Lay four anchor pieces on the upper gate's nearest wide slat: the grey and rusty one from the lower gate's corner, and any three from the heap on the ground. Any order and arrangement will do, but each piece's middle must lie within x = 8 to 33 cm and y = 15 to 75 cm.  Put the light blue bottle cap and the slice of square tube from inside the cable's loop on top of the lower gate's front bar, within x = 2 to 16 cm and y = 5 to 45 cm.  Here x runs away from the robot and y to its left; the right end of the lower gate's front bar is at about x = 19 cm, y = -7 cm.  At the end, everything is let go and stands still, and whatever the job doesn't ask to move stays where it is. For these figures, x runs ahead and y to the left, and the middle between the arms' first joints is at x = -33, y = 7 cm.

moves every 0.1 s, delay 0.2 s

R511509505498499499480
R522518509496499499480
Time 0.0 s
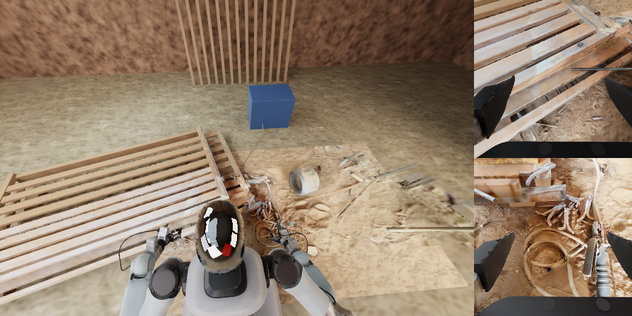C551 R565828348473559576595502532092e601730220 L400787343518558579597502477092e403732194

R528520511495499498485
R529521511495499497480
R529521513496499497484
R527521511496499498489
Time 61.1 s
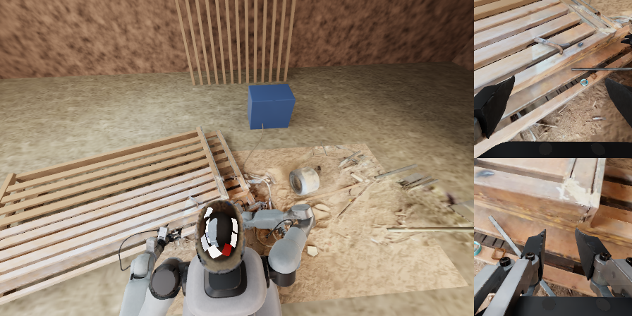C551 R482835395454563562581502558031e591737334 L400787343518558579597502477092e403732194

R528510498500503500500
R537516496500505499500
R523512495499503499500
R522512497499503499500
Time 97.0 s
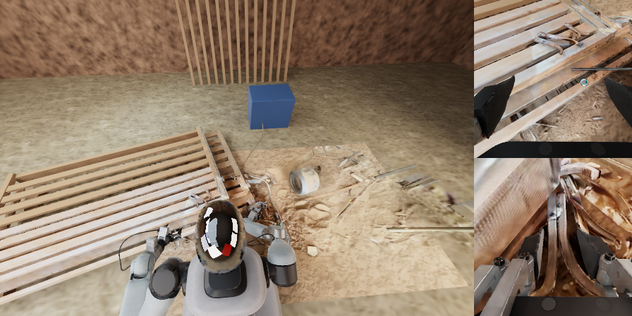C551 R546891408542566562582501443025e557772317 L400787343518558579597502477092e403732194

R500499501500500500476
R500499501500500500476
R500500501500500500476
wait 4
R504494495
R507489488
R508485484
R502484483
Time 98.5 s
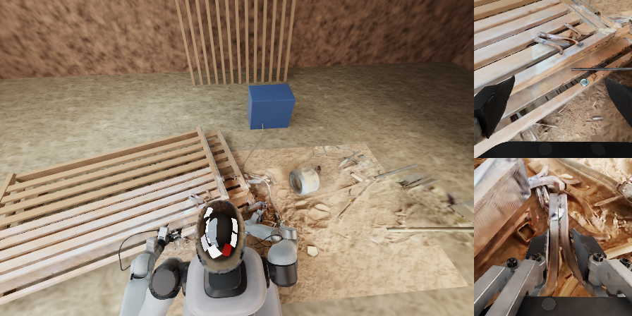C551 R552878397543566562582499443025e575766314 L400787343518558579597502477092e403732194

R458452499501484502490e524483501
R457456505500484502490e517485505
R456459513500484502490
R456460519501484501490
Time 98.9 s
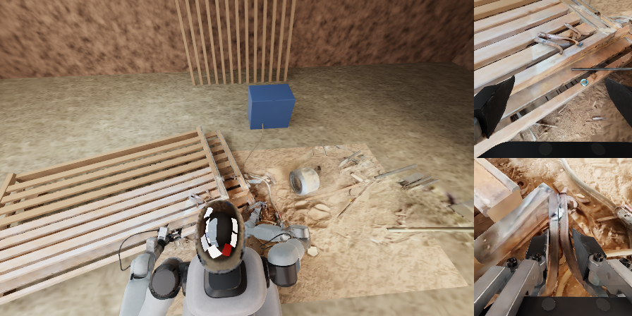C551 R541862395531566568591500459025e586760315 L400787343518558579597502477092e403732194

R456462521501484501490
R456464522501484501490
R457464523501484501490
R457464523501484501490
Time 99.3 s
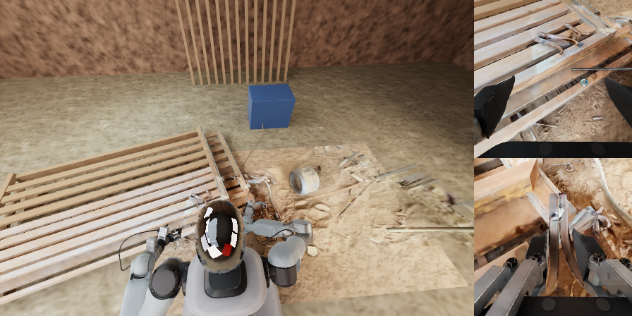C551 R521845403512567573599501483025e589753321 L400787343518558579597502477092e403732194

R457463523501485500490
R457463523501485500490
R455464523501484501490
R457464523501484501490e493478524
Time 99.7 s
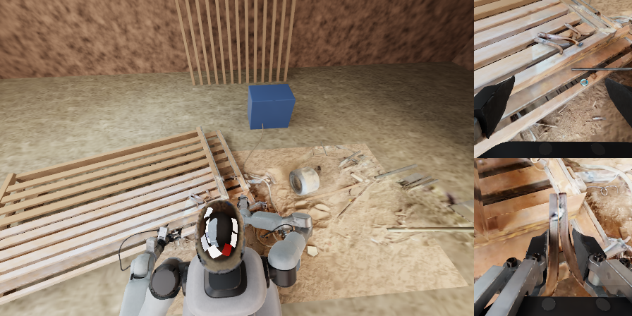C551 R504832412495567574600500506025e588747328 L400787343518558579597502477092e403732194

R462470520501487501490e492480522
R466475518502488501490
R469482515501489500490
R483488510501494500490
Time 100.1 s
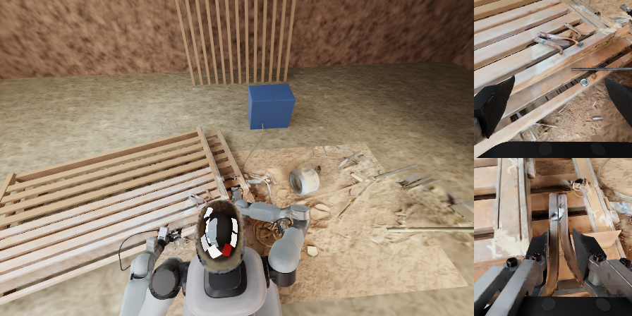C551 R488821419479567571596502527025e585740336 L400787343518558579597502477092e403732194

R479491510501493500490
R470495510500490500490
R464491513501488501490
R479494510501493500490
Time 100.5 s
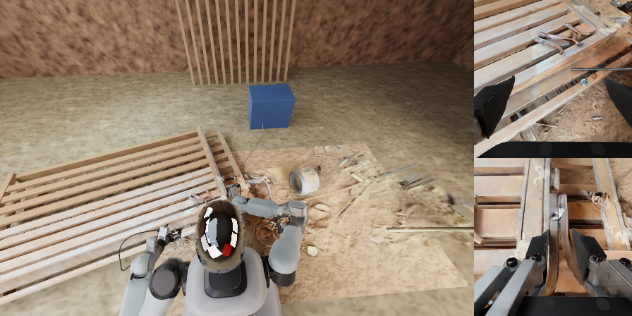C551 R480818422472567568593501537025e582738339 L400787343518558579597502477092e403732194

R482503508501494500490
R472511505501491500490
R466513505500490500490
R480507505500494500490
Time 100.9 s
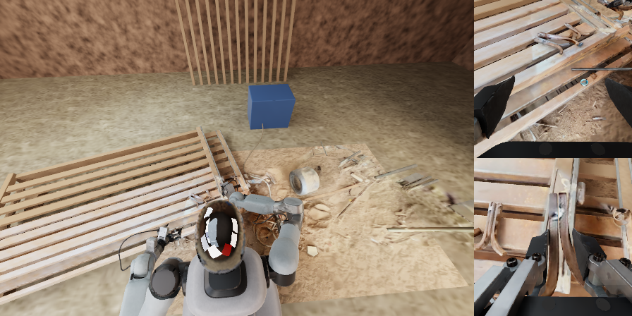C551 R468819425461567564586502550025e576737344 L400787343518558579597502477092e403732194

R483508506501495499490
R478514505501493499490
R474514503501493500490
R485509505501496500490
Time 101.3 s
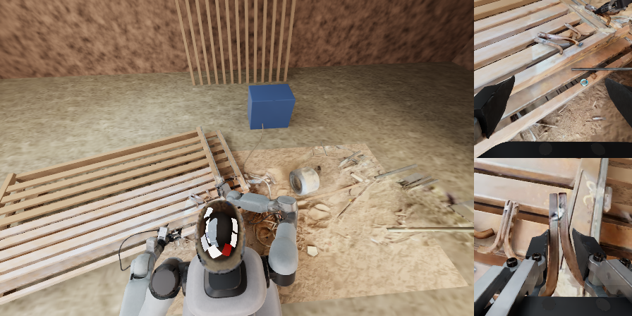C551 R458824425455567559580502559025e569738346 L400787343518558579597502477092e403732194

R491509504
R493511503
R492511501
R494509501
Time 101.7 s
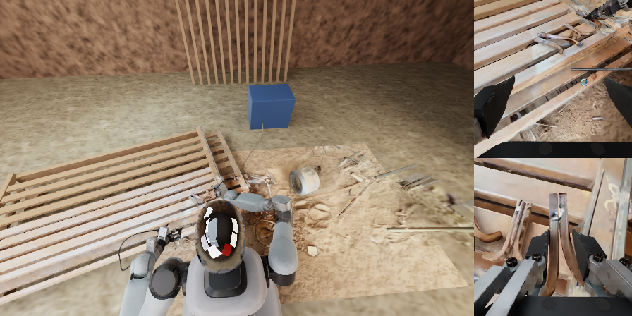C551 R454828427453567558578501562025e563739348 L400787343518558579597502477092e403732194

R495506502
R496503501
R497503501
R497505500
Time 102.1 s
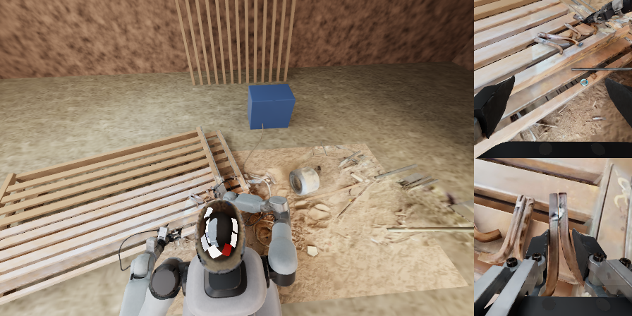C551 R452832427453567558578501562025e560741347 L400787343518558579597502477092e403732194

R498506500
R498505500
R498502501500499501514
R497500500500499501512
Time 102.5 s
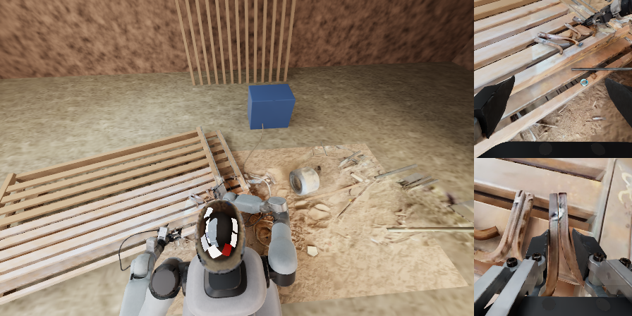C551 R452835427453567558578501562025e559742347 L400787343518558579597502477092e403732194

R498498501501500500510
R499498501
hold
hold
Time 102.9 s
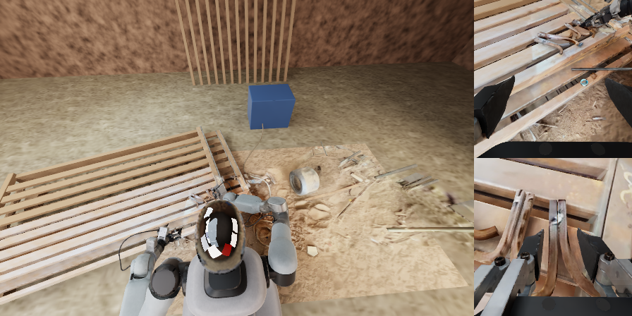C551 R451835427453567558578501562035e560741347 L400787343518558579597502477092e403732194

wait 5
R503482495
R507464491
R512458485500499501528
R515461479500499501528
R519466474499499501540
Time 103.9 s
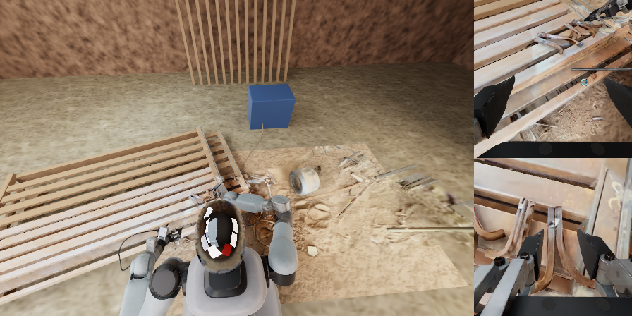C551 R454824424453566558578501562043e567738347 L400787343518558579597502477092e403732194

R519466473500499501535
R511479484500500500524
R501493492499499501511
R499499498
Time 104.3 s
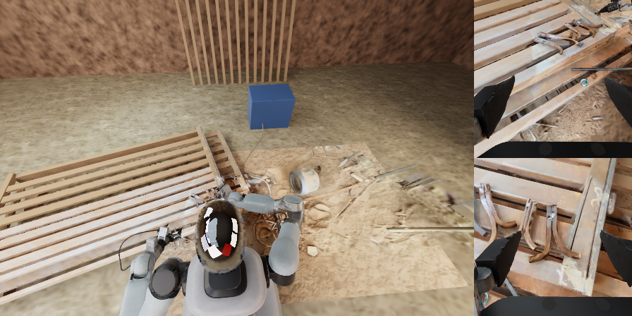C551 R462813416453567558578501562089e578733345 L400787343518558579597502477092e403732194

hold
hold
hold
hold
